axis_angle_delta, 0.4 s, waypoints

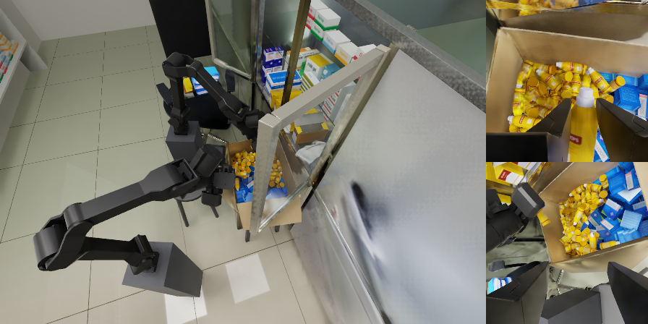R 255 -51 201, 38 60 -70, -7 -74 -67, 44. L 393 211 47, 55 12 -83, 33 -94 9, 16. Camera 333 -430 824, -2 56 -83, 100 4 0

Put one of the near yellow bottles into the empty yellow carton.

left position: 4.7 1.8 7.9; rotation: 0.40 -0.78 -0.48 26.8; gripper: 1.2
